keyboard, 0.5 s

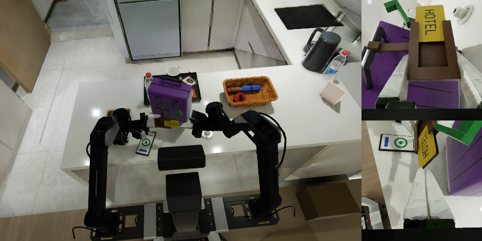R -4 855 534, -83 47 29, 26 -15 96, 0. L -133 874 570, 98 6 19, 3 91 -41, 58. Camera 1018, -2 83 55, 100 2 0

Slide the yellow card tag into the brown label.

R> a5 f1 w4 k25 j13 L> x41
